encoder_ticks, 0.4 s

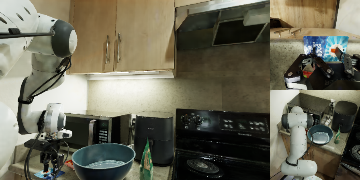R joints 23 30 13 -120 -13 150 44, 469 345 10, 1 0 -100, -4 100 0, 60. Camera -25 -293 387, 93 37 8, 37 -93 4
2314,2390,2190,680,1904,3755,2550,60

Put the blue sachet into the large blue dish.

2297,2331,2210,667,1931,3702,2530,20
